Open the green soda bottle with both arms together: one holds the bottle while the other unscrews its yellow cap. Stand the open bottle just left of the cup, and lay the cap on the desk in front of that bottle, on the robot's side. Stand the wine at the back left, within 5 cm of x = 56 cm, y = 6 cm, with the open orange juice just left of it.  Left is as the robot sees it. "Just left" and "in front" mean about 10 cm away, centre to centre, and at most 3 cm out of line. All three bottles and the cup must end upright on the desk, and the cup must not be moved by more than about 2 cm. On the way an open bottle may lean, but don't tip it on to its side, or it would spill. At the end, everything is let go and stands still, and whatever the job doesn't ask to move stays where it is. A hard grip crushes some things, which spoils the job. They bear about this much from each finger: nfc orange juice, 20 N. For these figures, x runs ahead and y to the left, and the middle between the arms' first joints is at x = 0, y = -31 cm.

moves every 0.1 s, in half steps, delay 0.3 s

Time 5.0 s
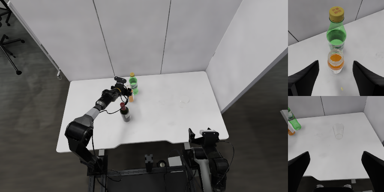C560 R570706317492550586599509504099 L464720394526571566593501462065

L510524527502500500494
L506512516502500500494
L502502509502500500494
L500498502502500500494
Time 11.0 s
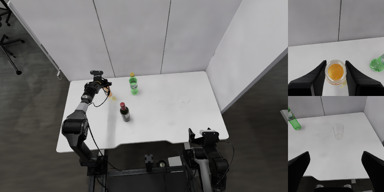C560 R570706317492550586599509504099 L420715408500569573600501499034

L420512509496482499500
L441510506496486499500
L437508507496486499500
L430510508496484499500
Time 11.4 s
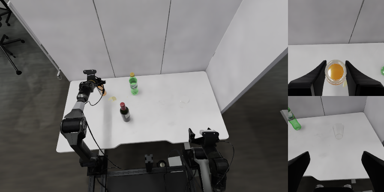C560 R570706317492550586599509504099 L408716409493569572600502508034

L419510511496482499500
L439510506494486499500
L437510505494486499500
L430510508496486499500
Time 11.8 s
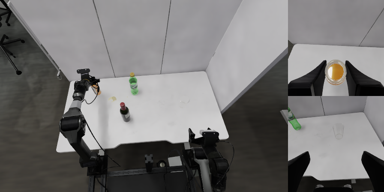C560 R570706317492550586599509504099 L397715411487569572599502516034

L419510511496482499500
L439510506496486499500
L437508505496486499500
L428508507496486499500
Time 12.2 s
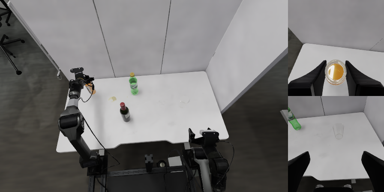C560 R570706317492550586599509504099 L386715413482569570597502524034

L424508508496486499500
L442508502496488499500
L454516501496492499500
L463522501496492499500
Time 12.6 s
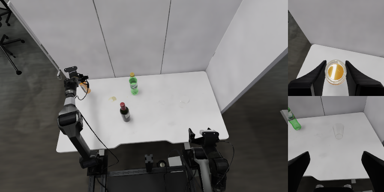C560 R570706317492550586599509504099 L375715415476569569595501531034

L475520502496496499500
L487526501
L490528498
L494530499
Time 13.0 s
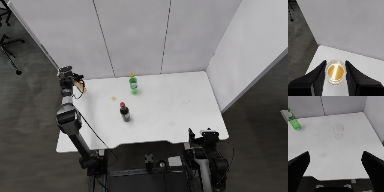C560 R570706317492550586599509504099 L368717416474569567594501535034

L498534500
L499536498
L500534498
L500532498
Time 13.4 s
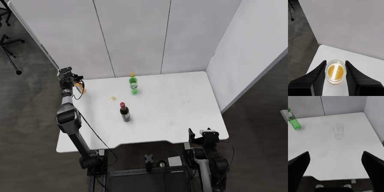C560 R570706317492550586599509504099 L367720416473569567593502536034

L500530498497498497500
L500528498
L501522496
L501518496
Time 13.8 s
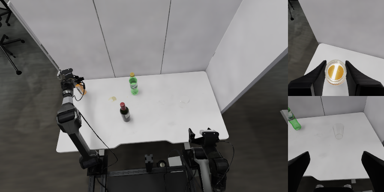C560 R570706317492550586599509504099 L367723416473569567593502536034

L500514498
L500512498
L500512498496500499538
L500512498496500499538
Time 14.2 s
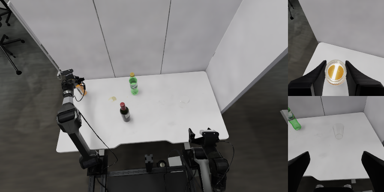C560 R570706317492550586599509504099 L367724416473570567593501536034

L501516494496500499524
L502522492492500498505
L502520492492500498500
L502520492495500497500
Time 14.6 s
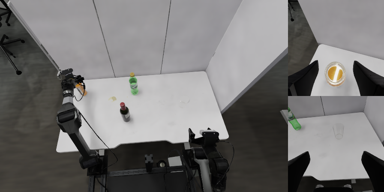C560 R570706317492550586599509504099 L366723417473568568593501536071

L502518492494500499500
L501516494
L501512496
L500508498
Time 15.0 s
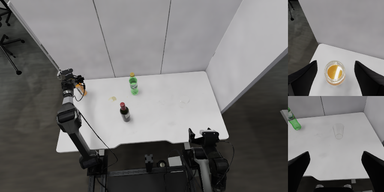C560 R570706317492550586599509504099 L367724416473569567593501536071

L500506500
L500504500
hold
hold
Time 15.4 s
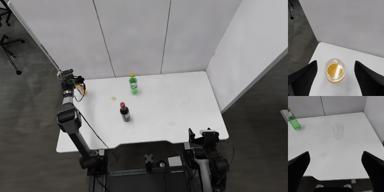C560 R570706317492550586599509504099 L367725416473570566593501536071

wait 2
L510476478
L518454453
L536432428
L549416415504504501500
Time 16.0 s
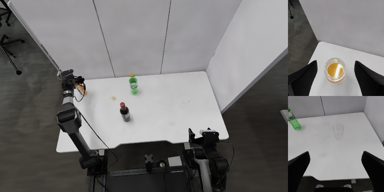C560 R570706317492550586599509504099 L367725415473571566593502536071

L561434424504506501500
L571456437504510501500
L577474446502514500500
L554482466504510501500
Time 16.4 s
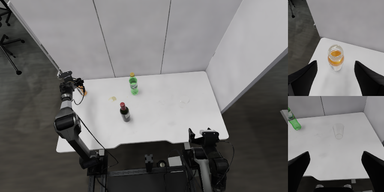C560 R570706317492550586599509504099 L373714402473570566593502536071

L553480469506510501485
L562478466506512501485
L572476458506516501492
L552478471506512501500
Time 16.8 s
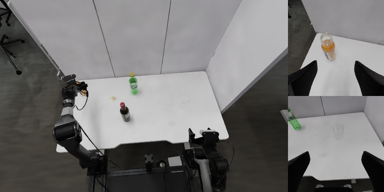C560 R570706317492550586599509504099 L383713394477571567595502531064

L552480471506512501500
L562480466506514501500
L574480456506518501500
L555482470506512501500
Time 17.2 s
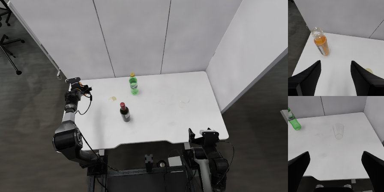C560 R570706317492550586599509504099 L392711388482571568597502524056

L555482470506514499500
L560482463506516499500
L570480455506520501500
L555482468506514499500
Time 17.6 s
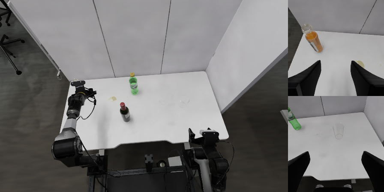C560 R570706317492550586599509504099 L402709381487570570599502516056

L555484468504516499500
L563486462504518499500
L573486452504522501500
L554488464502516499500
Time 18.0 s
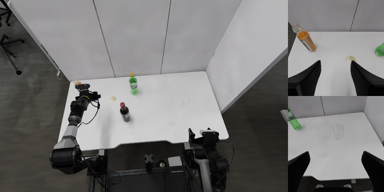C560 R570706317492550586599509504099 L411707376493568573600502508056

L554488464502518499500
L561488459502522500500
L574488450502526500500
L554490464502520499500
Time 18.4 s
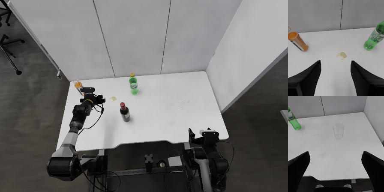C560 R570706317492550586599509504099 L421705369501567574600502498056

L552490463502520499500
L562488457502524499500
L576486448502530499500
L554490462500522498500
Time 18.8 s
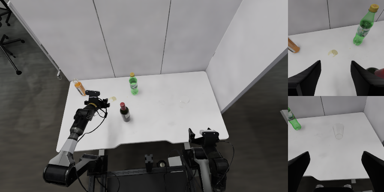C560 R570706317492550586599509504099 L431704363509567574599502485056

L552490463500520498500
L552492463500522498500
L554490462502522499500
L545492468502520499500
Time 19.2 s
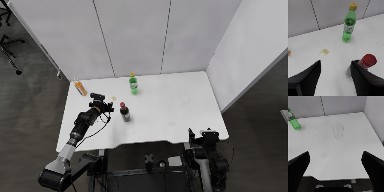C560 R570706317492550586599509504099 L441702357520566572596502472056

L535494475502514499500
L526494479502512499500
L523494481500512498500
L521494482500510500500
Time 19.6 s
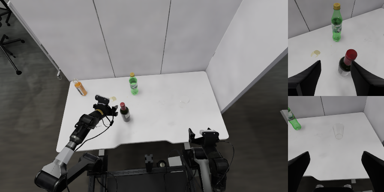C560 R570706317492550586599509504099 L448701352528566570592501461056

L520494484500510500500
L520492486502508499500
L517490488502508499500
L517490488503508497500
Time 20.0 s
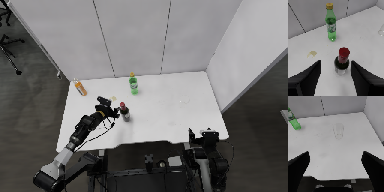C560 R570706317492550586599509504099 L452701349532566568590502456056

L513492491502506499500
L508492492
L505494495
L503494497
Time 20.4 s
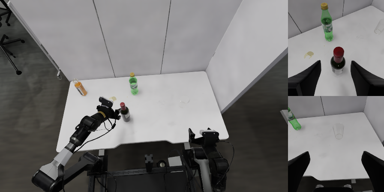C560 R570706317492550586599509504099 L454700348534566567589502454056

L503494497
L503494497
L502496499
hold
hold
